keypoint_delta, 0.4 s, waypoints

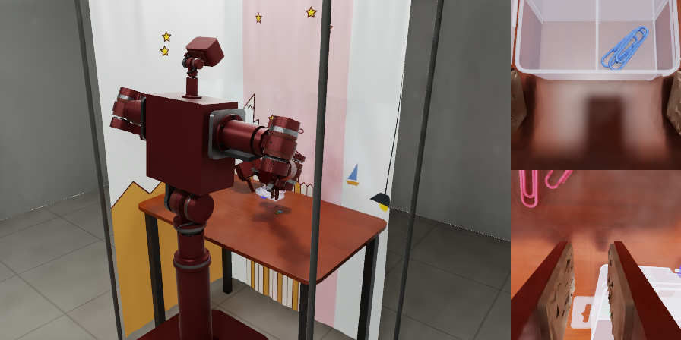R 89 823 1901, 5 98 21, -80 -9 59, 14. L 13 840 2050, 39 85 -36, -71 3 -71, 64. Camera 861, 0 34 94, 100 0 0

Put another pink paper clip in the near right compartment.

R509503487507501462516508473 L500500500509500508491500490
